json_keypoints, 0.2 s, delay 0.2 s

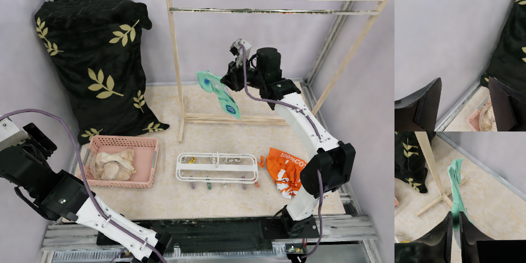R 449 -84 337, 67 68 -28, 71 -70 -2, 9. L 150 471 428, 75 66 0, 66 -75 0, 62. Camera -184 18 932, 56 0 -83, -3 -100 -2
{"right": {"points": [367.9, -166.1, 370.9, 438.3, -73.9, 337.0, 458.8, -94.3, 336.5]}, "left": {"points": [59.8, 391.8, 428.5, 176.9, 440.4, 428.3, 122.5, 502.0, 428.4]}}

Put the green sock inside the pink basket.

{"right": {"points": [332.2, -124.4, 381.7, 398.6, -27.6, 355.1, 414.0, -40.3, 354.8]}, "left": {"points": [59.8, 391.7, 428.7, 176.9, 440.3, 428.5, 122.6, 501.9, 428.6]}}
